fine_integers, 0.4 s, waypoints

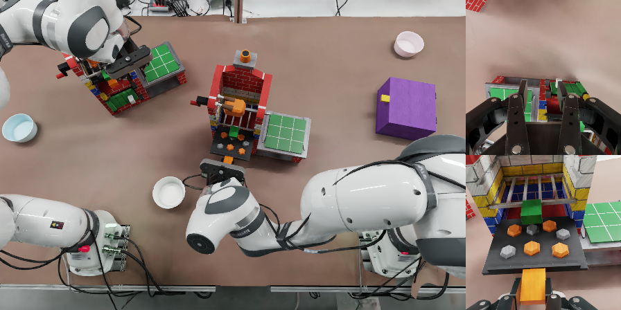R 203 50 181, 74 -16 -65, -22 -98 -1, 29. L 444 337 321, 0 0 -100, -56 83 0, 41. Camera -68 31 1063, 32 0 -95, 1 -100 0
20295,4989,18144,27613,-3145,12704,2881,44436,33707,32128,-9129,30048,52,4065

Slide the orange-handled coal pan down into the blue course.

20849,4743,18128,27573,-2912,12893,31,44426,33689,32118,-9130,30059,41,4077
